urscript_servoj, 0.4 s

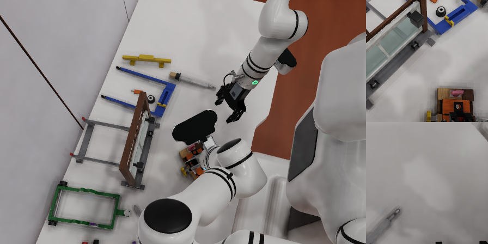R joints 53 73 5 122 -152 49 -112, 229 -146 63, 21 22 -95, -71 70 0, 53. L joints -83 -92 -4 -108 -43 51 93, 261 6 70, 25 -24 -94, -70 -72 0, 13. Camera 227 260 949, 11 -36 -93, -96 -29 0
servoj([0.9297, 1.2660, 0.0791, 2.1328, -2.6585, 0.8470, -1.9535]) # right
rq_move(36) # right
servoj([-1.4570, -1.6078, -0.0716, -1.8870, -0.7583, 0.8832, 1.6310]) # left
rq_move(201) # left

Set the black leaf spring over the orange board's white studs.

rq_move(38) # right
servoj([-1.4302, -1.6446, -0.0513, -1.8487, -0.7197, 0.8707, 1.6346]) # left
rq_move(255) # left
